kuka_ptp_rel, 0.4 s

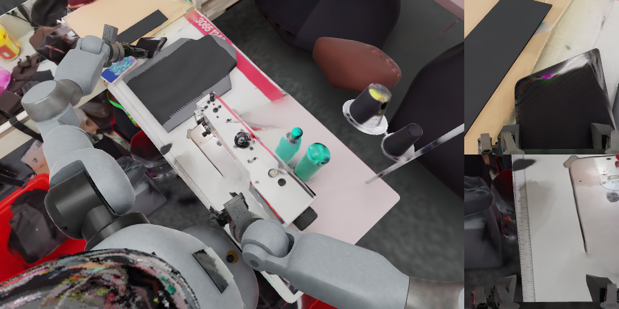R joints 29 74 -91 131 101 -23 31, 202 139 232, 6 58 -81, 99 -11 0, 66. L joints 75 -24 -31 -33 -60 17 29, 384 886 90, 65 29 -71, 41 -91 0, 63. Camera 118 -10 1069, 23 27 -94, 76 -65 0

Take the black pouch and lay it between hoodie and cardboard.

R: GRIP(66.7)
L: PTP_REL {A1 -2.34, A2 -0.74, A3 1.43, A4 1.90, A5 1.20, A6 -0.69, A7 0.70}
L: GRIP(40.6)
